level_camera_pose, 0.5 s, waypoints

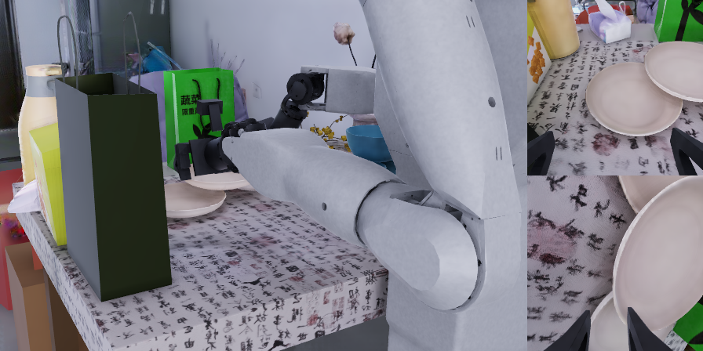R 4 367 1322, -42 88 24, -76 -48 44, 28. L -126 307 1116, -50 36 79, 85 2 53, 89. Camera 461, 0 29 96, 100 0 0
R501592581458588524424452544028 L469577529450536579585502553089

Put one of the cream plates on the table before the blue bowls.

R496601584458587524424451543028 L468577529450536579585502553089
